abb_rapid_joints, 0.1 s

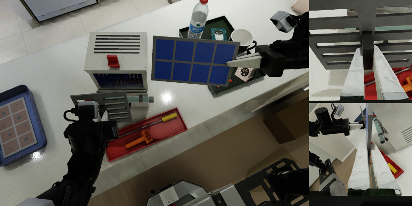R joints -16 98 -51 -5 77 -8, 345 -249 303, 42 89 -15, 69 -43 -58, 4. L joints -33 113 -45 -37 9 -7, 407 112 167, 77 -33 -55, -36 -93 6, 12. Camera 174 48 717, 34 -16 -93, -42 -91 0
T_ROB_R: MoveAbsJ [-16.2,97.7,-50.9,-4.6,77.3,-8.0], vmax, fine, tool0;
T_ROB_R: g_MoveTo 3.7;
T_ROB_L: MoveAbsJ [-32.5,112.9,-45.2,-36.6,8.8,-6.8], vmax, fine, tool0;
T_ROB_L: g_MoveTo 12.0;

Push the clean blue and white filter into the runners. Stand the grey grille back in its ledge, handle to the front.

T_ROB_R: MoveAbsJ [-17.0,101.6,-49.9,-2.7,76.8,-23.6], vmax, fine, tool0;
T_ROB_R: g_MoveTo 0.0;
T_ROB_L: MoveAbsJ [-36.0,115.1,-39.7,-54.8,11.1,-3.7], vmax, fine, tool0;
T_ROB_L: g_MoveTo 0.0;
